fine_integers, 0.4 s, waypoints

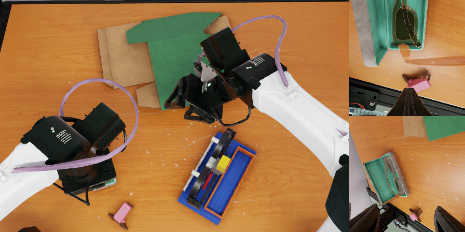R 308 -2 156, 0 67 -74, -17 -73 -66, 56. L 155 175 123, -1 0 -100, 34 -94 -1, 0. Camera -7 -6 850, 40 2 -92, 0 -100 -2
30772,-180,15586,-24014,2018,760,5601,15493,17522,12305,-30915,-5375,183,0

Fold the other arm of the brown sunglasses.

30770,-179,15579,-24019,2021,771,5696,20497,19464,10135,-30964,-4955,193,0
